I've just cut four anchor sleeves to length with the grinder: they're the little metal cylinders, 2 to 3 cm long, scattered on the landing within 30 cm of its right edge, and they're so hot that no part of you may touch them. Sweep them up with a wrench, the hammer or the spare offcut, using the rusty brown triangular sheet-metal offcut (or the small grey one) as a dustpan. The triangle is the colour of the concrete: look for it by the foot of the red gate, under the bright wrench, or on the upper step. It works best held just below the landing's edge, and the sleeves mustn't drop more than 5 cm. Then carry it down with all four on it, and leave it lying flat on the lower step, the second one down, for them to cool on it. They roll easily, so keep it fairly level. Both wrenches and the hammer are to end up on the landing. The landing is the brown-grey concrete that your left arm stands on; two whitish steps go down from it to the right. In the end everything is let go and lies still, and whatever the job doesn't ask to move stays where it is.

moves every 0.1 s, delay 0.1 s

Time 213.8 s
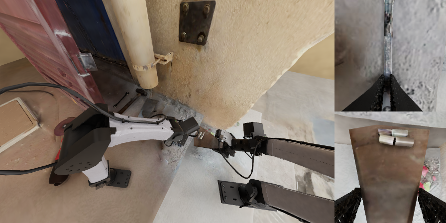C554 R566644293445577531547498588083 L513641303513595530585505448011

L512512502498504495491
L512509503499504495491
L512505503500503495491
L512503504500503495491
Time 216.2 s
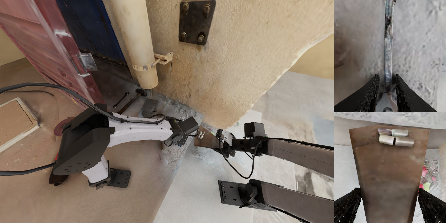C554 R566643293443575533548498588083 L513641304514594532585504448037

R512493490503506503490 L508475501499503496505
R515493488502508502490 L508460501498504494507
R515494486500508502490 L509445502498504492505
R514496484499508502490 L513432505499505488500
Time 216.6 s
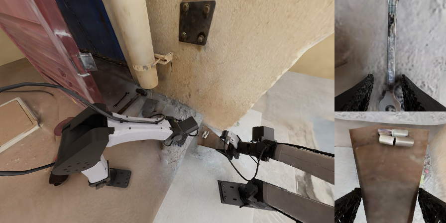C554 R571642291445573540555495583083 L512640304512594531585506448045

R508498486498505502490 L516438505500504487500
R512499484498508502490 L506442502500504489500
R517499483498511502490 L496447500499504492500
R519499483498512501490 L493449500499504493500
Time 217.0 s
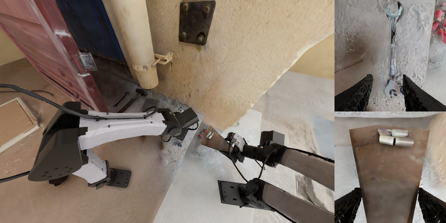C554 R578641288450573547565496576083 L510627305516594531585502448046

R523499481498514501490 L492446501500504492500
R527501479498516502490 L492447501500504492500
R520502482498512503490 L498456500500504492500
R519502482498512503490 L501460500500504492500
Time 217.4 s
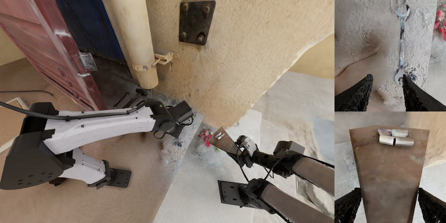C554 R587641284460573556577495563083 L505619305516594531585502448046

R521502481498514503490 L503464499500505492500
R517502484498512504490 L506467500500505492500
R520503485498513504490 L509468501501504491500
R523503485499514504490 L512470502501504490500
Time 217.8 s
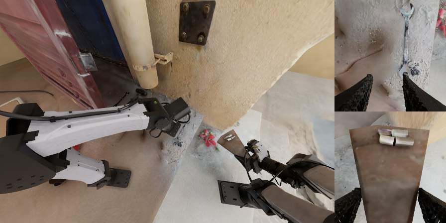C554 R596641280470573561587494549083 L502616305515594530585503448046

R520502488499513504490 L513472501501504490500
R527501490500514502490 L509476500501503493500
R533501492500515501490 L504481499502502495500
R531500494500514500490 L504481500502501495500
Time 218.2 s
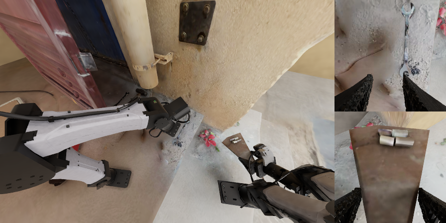C554 R603644275478573565595500532083 L501616305514595529585504447046

R539499496501515498490 L506480500502502494500
R543501495501518498490 L506480501502502494500
R538501495500516500490 L506480501502502494500
R542501495500518499490 L507480501502501493500
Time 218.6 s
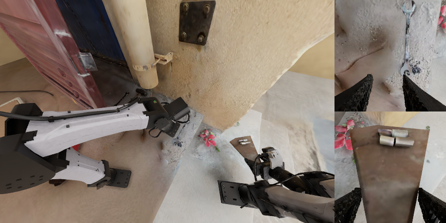C554 R613645272490573568599498517083 L501616305513595529585504447046

R546501494500520499490 L507480501502502493500
R541502494500518500490 L507480501502502493500
R545503490500518499490 L507480501502502493500
R548505487500518499490 L507480500502502493500
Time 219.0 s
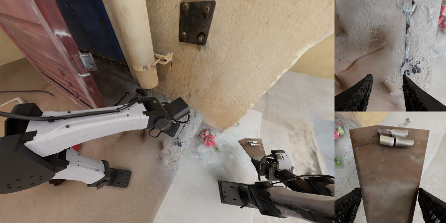C554 R622647271500573569600499501083 L501616305513595529585504447046

R549506485500519499490 L507480500502502493500
R551507483500518498490 L507483500502502494500
R552508481499517497490 L507487500501502495500
R554510478499517497490 L506488500501502496500
